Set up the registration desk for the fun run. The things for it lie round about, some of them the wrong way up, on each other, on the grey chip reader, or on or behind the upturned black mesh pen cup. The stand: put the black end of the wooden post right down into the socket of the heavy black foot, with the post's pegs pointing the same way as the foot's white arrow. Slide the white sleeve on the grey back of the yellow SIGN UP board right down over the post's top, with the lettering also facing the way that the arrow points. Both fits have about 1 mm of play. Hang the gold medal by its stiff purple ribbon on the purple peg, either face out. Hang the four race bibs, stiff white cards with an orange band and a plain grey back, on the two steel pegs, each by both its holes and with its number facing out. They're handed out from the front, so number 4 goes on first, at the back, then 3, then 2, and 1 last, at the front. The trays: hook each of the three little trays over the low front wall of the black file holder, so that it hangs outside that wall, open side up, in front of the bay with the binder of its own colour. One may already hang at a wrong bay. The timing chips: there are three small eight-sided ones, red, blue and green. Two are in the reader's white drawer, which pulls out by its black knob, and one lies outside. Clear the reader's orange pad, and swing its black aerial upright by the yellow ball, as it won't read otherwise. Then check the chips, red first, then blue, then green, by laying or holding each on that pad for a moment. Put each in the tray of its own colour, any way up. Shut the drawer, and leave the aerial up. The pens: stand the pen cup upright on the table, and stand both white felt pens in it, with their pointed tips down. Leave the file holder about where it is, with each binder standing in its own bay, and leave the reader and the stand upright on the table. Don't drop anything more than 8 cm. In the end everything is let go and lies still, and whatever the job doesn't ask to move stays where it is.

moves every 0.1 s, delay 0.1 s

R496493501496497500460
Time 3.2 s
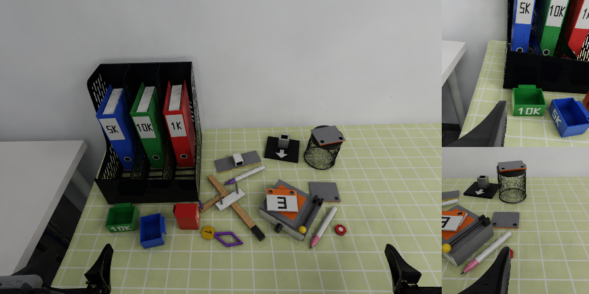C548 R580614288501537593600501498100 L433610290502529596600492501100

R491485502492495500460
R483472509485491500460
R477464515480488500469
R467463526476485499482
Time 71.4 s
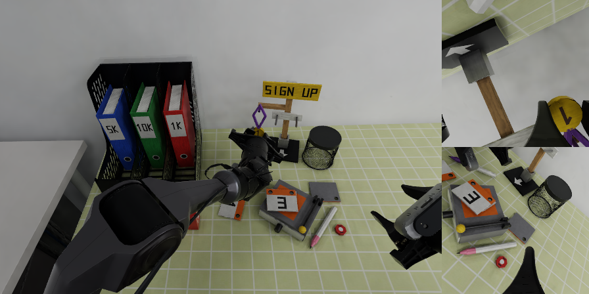C548 R567598302483556581577457547061 L519623373518534592413461532031

L503502517
L503502513
L503502509
L502502505
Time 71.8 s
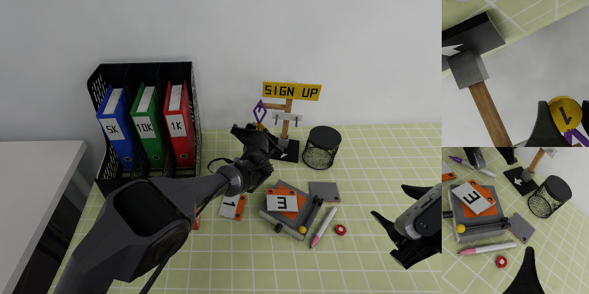C548 R567598302483556581577457547061 L520624378517534592413461531031

L501501502
hold
hold
hold
L501499500500500500516
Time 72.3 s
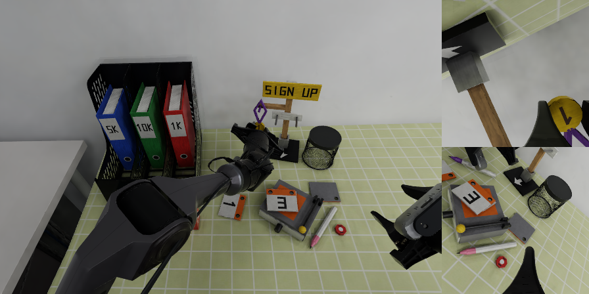C548 R567598302483556581577457547061 L521624379517534592413461531031

L501499500500500500516
L501499500500500500511
hold
hold
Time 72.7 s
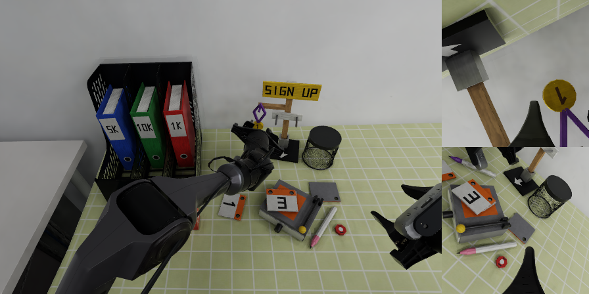C548 R567598302483556581577457547061 L521624379517534592413461531045

hold
hold
hold
hold
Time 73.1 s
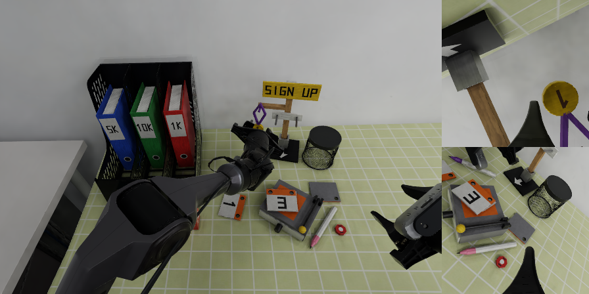C548 R567598302483556581577457547061 L521624379517534592413461531045

hold
hold
hold
hold
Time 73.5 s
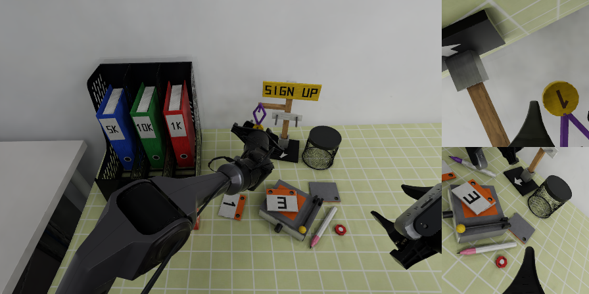C548 R567598302483556581577457547061 L521624379517534592413461531045

hold
hold
hold
hold
